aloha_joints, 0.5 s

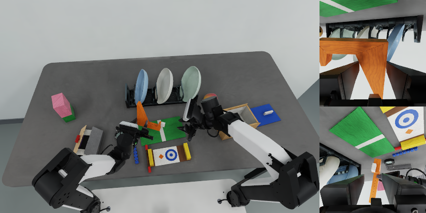R joints 23 80 53 -25 -30 -31, 291 -85 154, 30 67 -68, -90 43 2, 33. L joints -40 90 22 53 -17 -6, 339 90 118, 90 -36 -24, 36 93 -2, 46. Camera -85 25 878, 55 -3 -83, -6 -100 -1
[-0.698, 1.574, 0.389, 0.933, -0.297, -0.098, 0.52, 0.394, 1.402, 0.933, -0.438, -0.516, -0.535, 0.37]

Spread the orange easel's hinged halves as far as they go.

[-0.823, 1.820, 0.372, 1.446, -0.407, 0.000, 0.35, 0.393, 1.410, 0.942, -0.409, -0.546, -0.557, 0.39]
